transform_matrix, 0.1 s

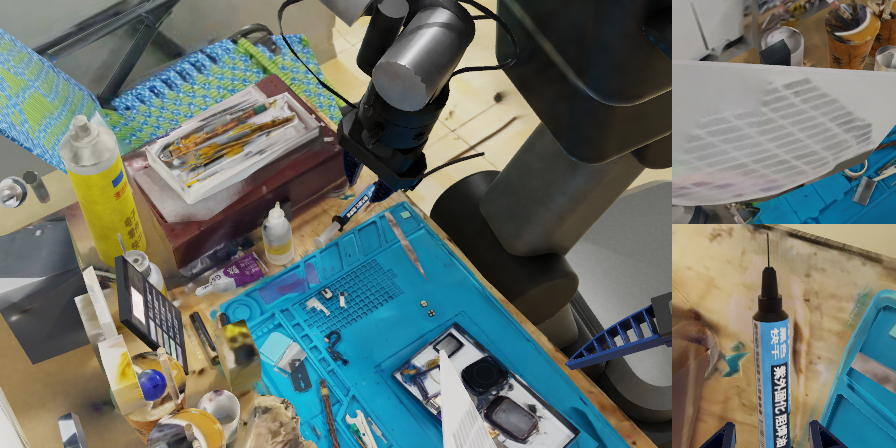R 205 -83 56, 11 -21 -97, -44 87 -24, 29. L 245 409 353, 76 -31 -57, -39 -92 -1, 102. Camera 537 583 984, -24 -54 -80, -92 40 0
right matrix: -0.891 -0.440 0.114 0.205 -0.454 0.865 -0.213 -0.083 -0.005 -0.241 -0.970 0.056; gripper: 0.029
left matrix: 0.522 -0.388 0.759 0.245 -0.228 -0.922 -0.313 0.409 0.822 -0.010 -0.570 0.353; gripper: 0.102

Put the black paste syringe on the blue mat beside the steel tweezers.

right matrix: -0.892 -0.440 0.108 0.205 -0.453 0.864 -0.218 -0.090 0.003 -0.244 -0.970 0.031; gripper: 0.030
